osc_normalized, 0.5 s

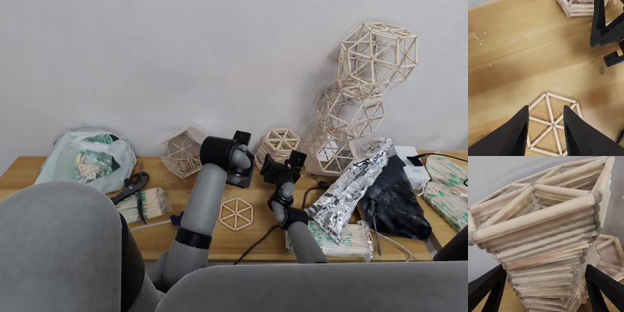R 602 -96 79, 99 2 -10, -2 -93 -38, 72. L 487 45 128, 46 -15 -88, -32 -95 -1, 31. Base. Camera 63 63 658, 69 -1 -72, -2 -100 0

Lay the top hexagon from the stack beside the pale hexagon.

[0.000, 0.000, 0.000, 0.000, 0.000, 0.000, -0.52, 0.187, -0.285, 0.065, 0.002, 0.067, -0.119, 0.56, 0.000, 0.000, 0.000]
